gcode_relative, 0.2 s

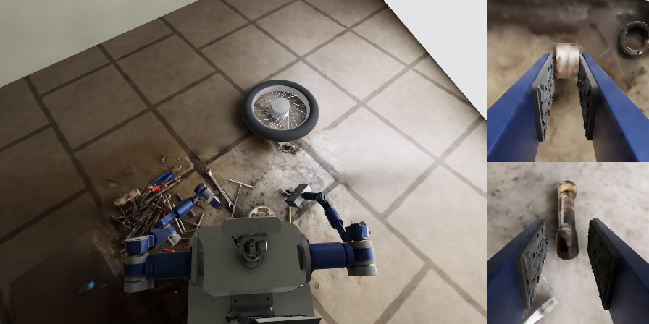R 491 -280 21, 42 42 -81, 71 -71 0, 28. L 472 169 25, 16 -21 -97, -80 -60 0, 16. Camera -140 31 1600, 49 -3 -87, -6 -100 0

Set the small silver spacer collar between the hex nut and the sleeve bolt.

T1 G91 G1 X1.3 Y0.2 Z0.9 A0.1 B-0.2 C-0.1 S28.4
T2 G91 G1 X0.2 Y-0.3 Z-0.1 A0.0 B0.0 C0.0 S0.0
